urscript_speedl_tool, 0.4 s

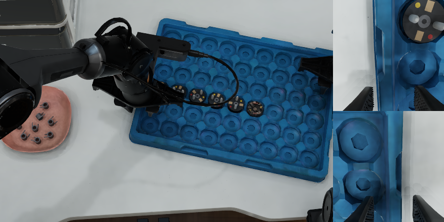R 323 938 463, 0 100 2, 97 0 -23, 32. L -48 937 423, 2 100 1, 97 -1 -22, 32. Camera 970, 0 91 40, 100 0 0

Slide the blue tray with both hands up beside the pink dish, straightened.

speedl(in_tool([-0.001, 0.000, 0.000, 0.00, 0.00, 0.00]), a=5) # right
rq_move(176) # right
speedl(in_tool([-0.001, 0.001, 0.001, 0.00, 0.00, 0.00]), a=5) # left
rq_move(175) # left
